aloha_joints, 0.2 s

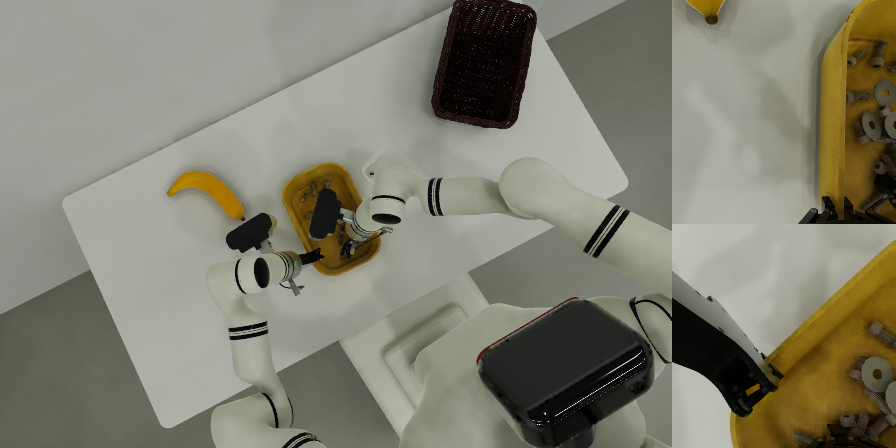R joints 86 121 -156 -32 100 50 4, 314 77 17, -2 27 -96, 68 -70 -22, 0. L joints -36 -104 103 67 -56 -86 -20, 318 158 49, -7 -29 -95, -8 -95 29, 9. Camera 273 122 1007, 9 -5 -99, -53 -85 0
[-0.622, -1.810, 1.799, 1.167, -0.978, -1.498, -0.341, 0.15, 1.507, 2.121, -2.717, -0.559, 1.739, 0.879, 0.062, 0.00]

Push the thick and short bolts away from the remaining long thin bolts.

[-0.622, -1.810, 1.799, 1.167, -0.978, -1.498, -0.341, 0.08, 1.496, 2.103, -2.725, -0.580, 1.735, 0.878, 0.066, 0.00]
